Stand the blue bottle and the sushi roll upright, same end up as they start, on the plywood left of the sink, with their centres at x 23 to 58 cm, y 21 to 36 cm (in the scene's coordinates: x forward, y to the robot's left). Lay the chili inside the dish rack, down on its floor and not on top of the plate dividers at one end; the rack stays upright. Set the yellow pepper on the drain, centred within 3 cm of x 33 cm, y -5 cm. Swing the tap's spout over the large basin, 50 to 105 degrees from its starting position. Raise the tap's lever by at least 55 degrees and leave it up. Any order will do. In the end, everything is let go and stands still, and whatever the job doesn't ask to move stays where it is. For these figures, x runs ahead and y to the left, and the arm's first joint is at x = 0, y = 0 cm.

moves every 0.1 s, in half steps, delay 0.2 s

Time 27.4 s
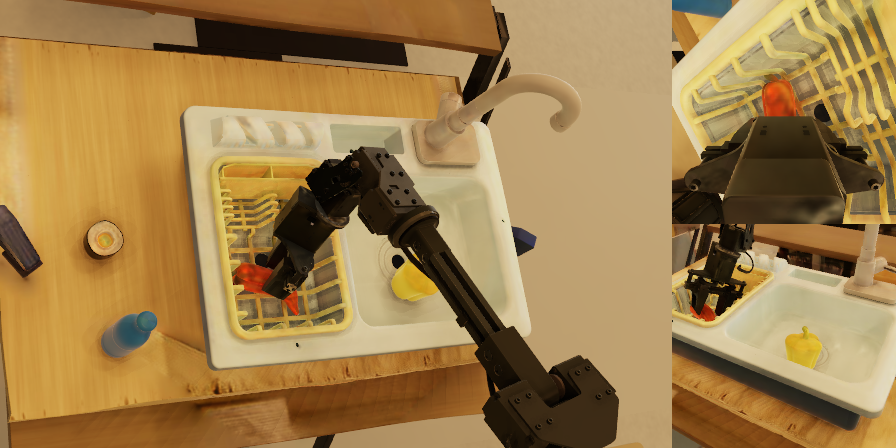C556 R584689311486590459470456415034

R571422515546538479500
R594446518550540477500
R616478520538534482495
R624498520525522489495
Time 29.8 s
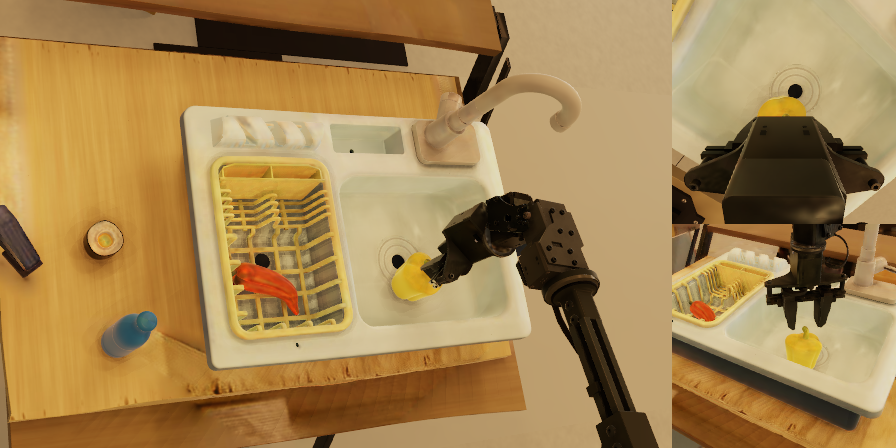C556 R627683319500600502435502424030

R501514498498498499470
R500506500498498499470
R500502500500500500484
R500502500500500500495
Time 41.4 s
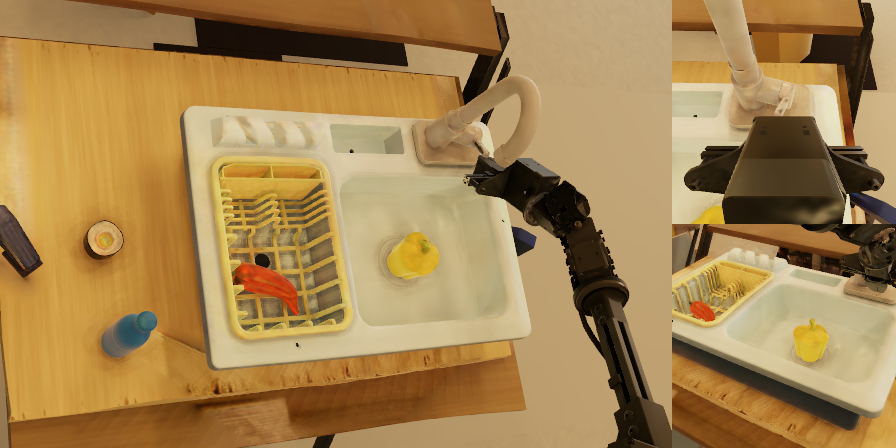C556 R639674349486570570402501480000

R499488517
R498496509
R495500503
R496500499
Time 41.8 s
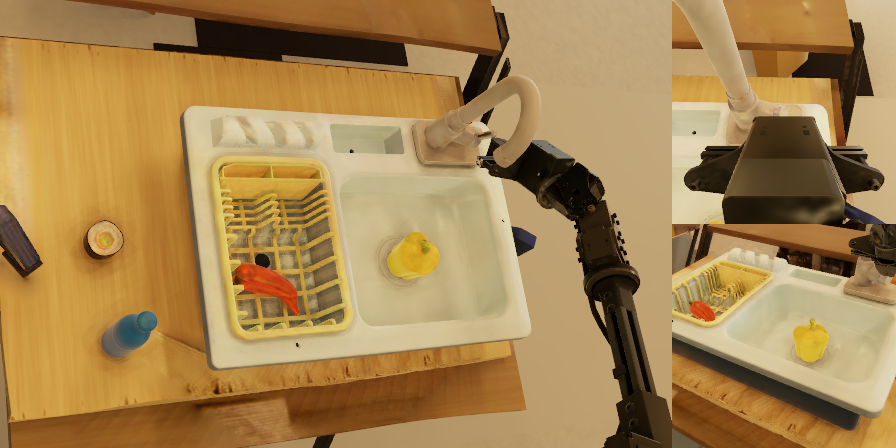C556 R640670352486570571402501480000

R496502499
R496502499
R496502499
R496502499
R496502499
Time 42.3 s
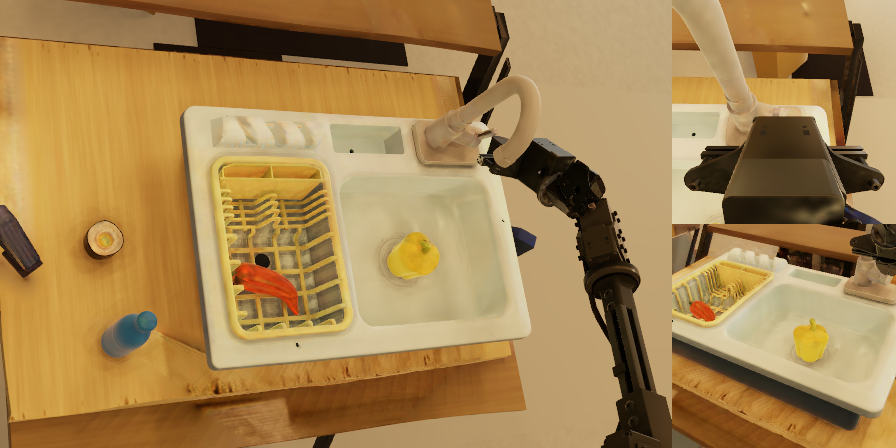C556 R640670352486570570402501480000

hold
R508492478
R522484458
R531470435499502502514
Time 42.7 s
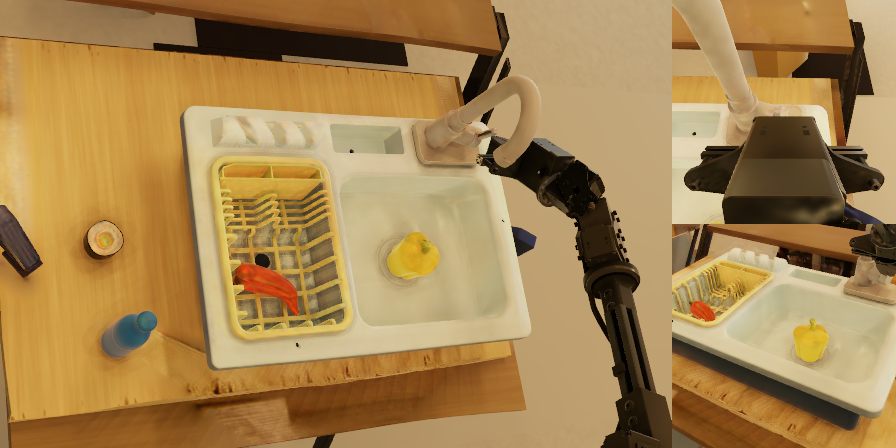C556 R639671351486571569402500480000

R542452421502504501513
R547434422497514497540
R544420428492526494532
R534422440492524494530
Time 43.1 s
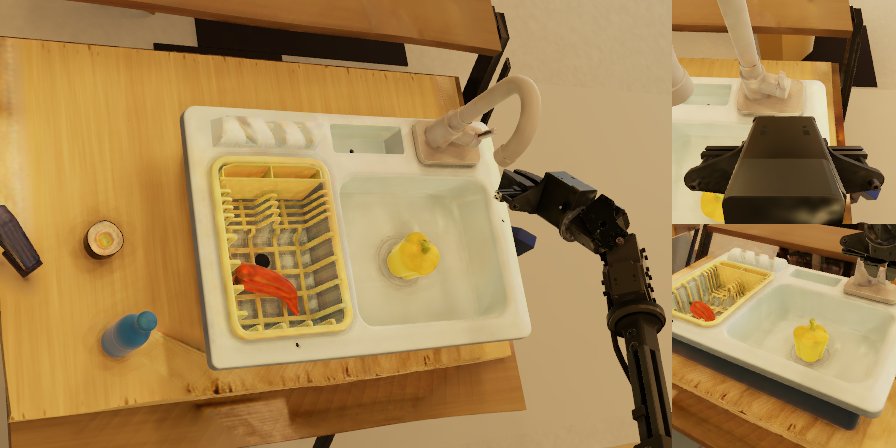C556 R643664337486573567402499481025

R525428451494522495515
R521444465495516496507
R516456474498510496500
R514476486501506498500
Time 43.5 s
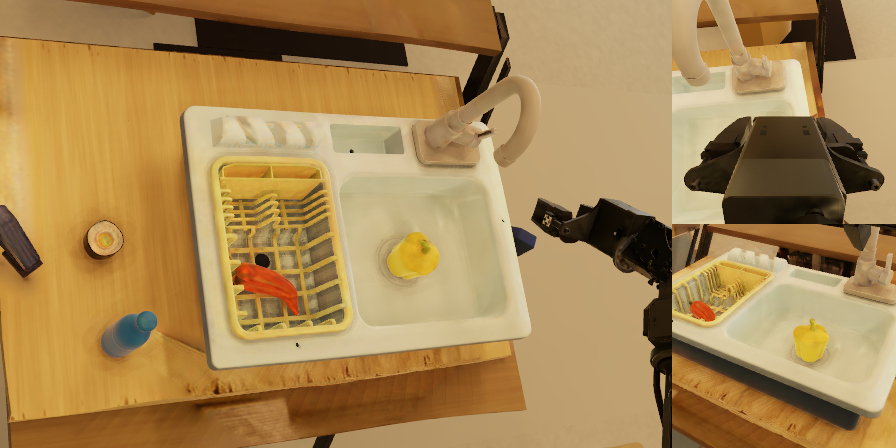C556 R647651327496579562400500493055

R511490493
R509496495
R508496496
R508496496
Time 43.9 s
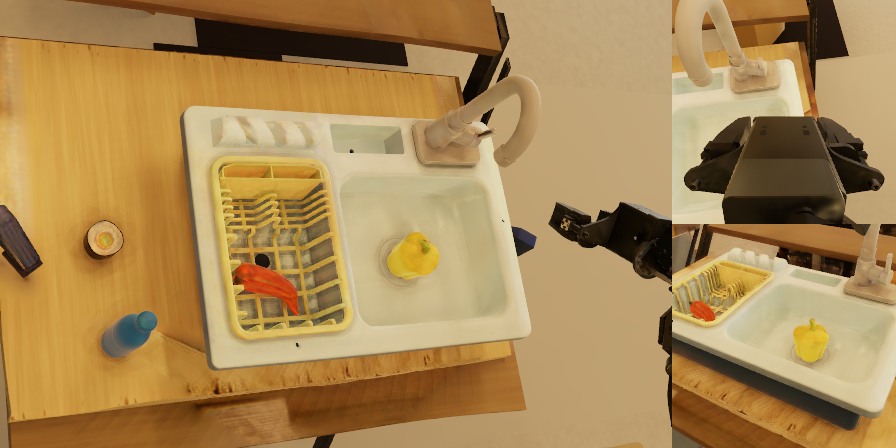C556 R648649326498579561400501496055

R508496496
R505498497
hold
hold
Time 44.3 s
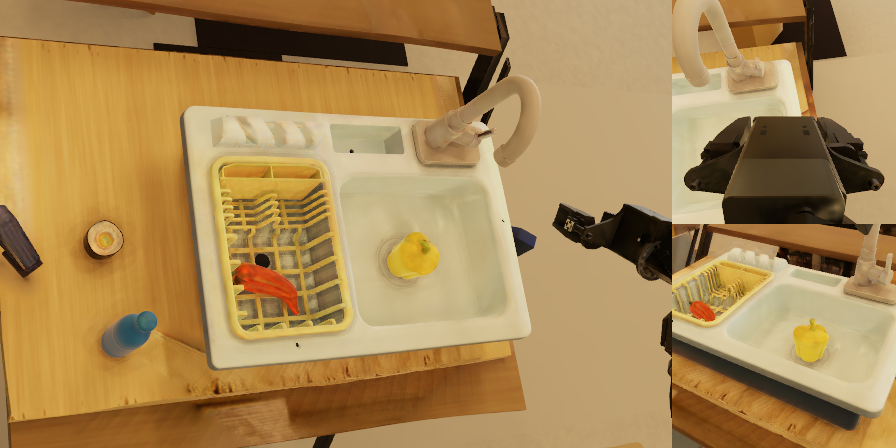C556 R649648325499579562400501497055

hold
hold
hold
hold
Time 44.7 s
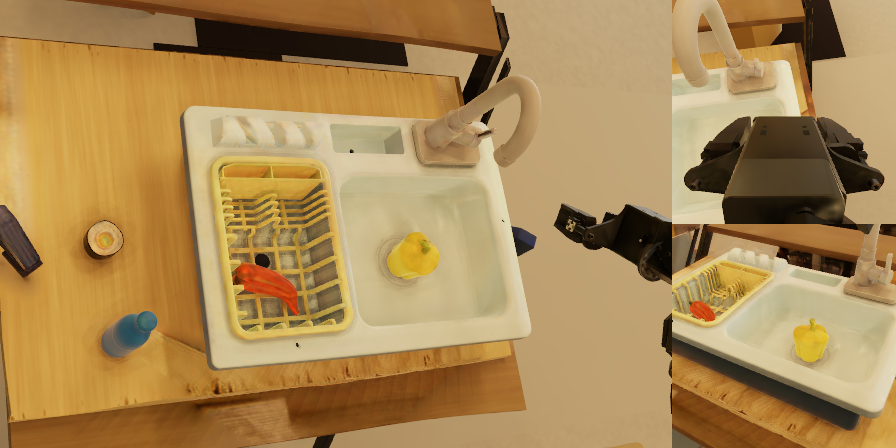C556 R649648325499579562400501497055

hold
hold
hold
hold
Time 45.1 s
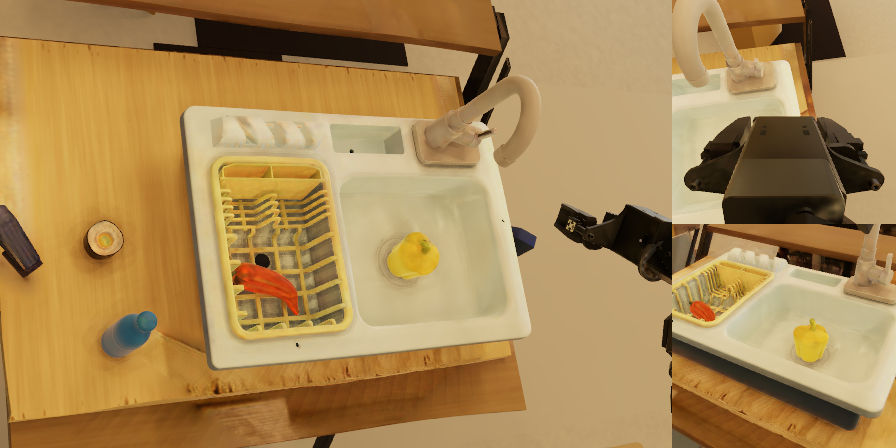C556 R649648325499579562400501497055

hold
hold
hold
hold
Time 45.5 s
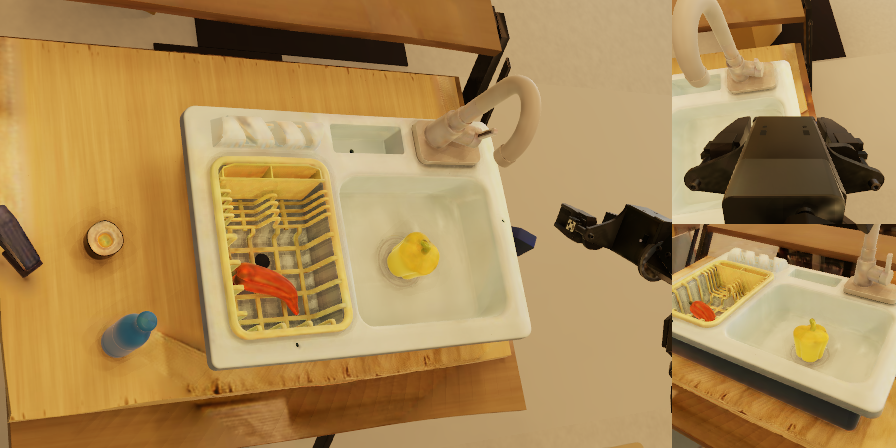C556 R649648325499579562400501497055

done
